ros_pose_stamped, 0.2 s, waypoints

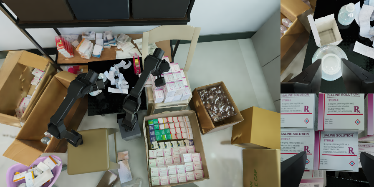R 237 -467 617, -2 -35 -94, -100 5 0, 61. L 262 -19 656, 40 3 -91, 3 -100 -2, 19. Camera -170 -222 1656, 30 -8 -95, -27 -96 0
right_pose: {position: {x: 0.2366, y: -0.4673, z: 0.6171}, orientation: {x: 0.678, y: -0.712, z: 0.123, w: 0.132}}
right_gripper: {position: 0.0606}
left_pose: {position: {x: 0.2625, y: -0.0190, z: 0.6557}, orientation: {x: -0.978, y: -0.011, z: -0.207, w: 0.014}}
left_gripper: {position: 0.0188}

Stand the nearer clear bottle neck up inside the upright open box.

right_pose: {position: {x: 0.2364, y: -0.4673, z: 0.6170}, orientation: {x: 0.682, y: -0.709, z: 0.127, w: 0.130}}
right_gripper: {position: 0.0602}
left_pose: {position: {x: 0.2865, y: -0.0444, z: 0.6497}, orientation: {x: -0.977, y: -0.033, z: -0.209, w: 0.017}}
left_gripper: {position: 0.0125}
